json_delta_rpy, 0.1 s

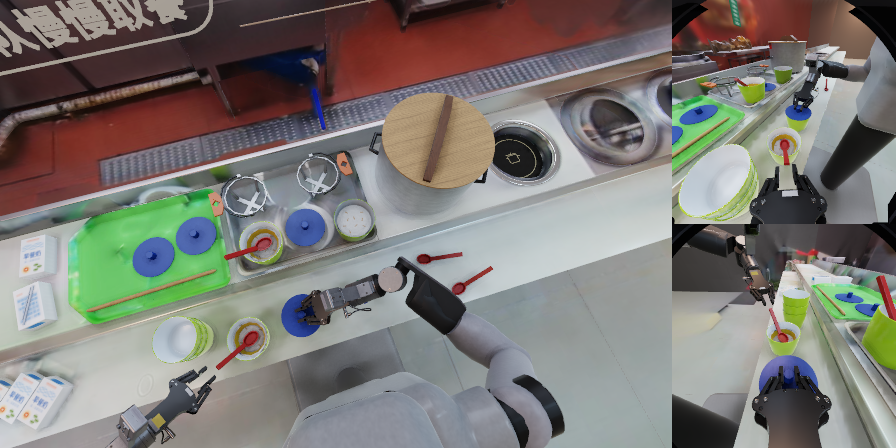R 269 71 -11, 0 93 -37, 100 0 0, 19. L 202 321 22, 44 -75 -50, -87 -50 -1, 24. Camera 187 4 845, 32 -11 -94, -31 -95 0

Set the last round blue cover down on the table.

{"right": {"position": {"x": 0.0, "y": 0.5, "z": 4.3}, "grip": 0.00}}
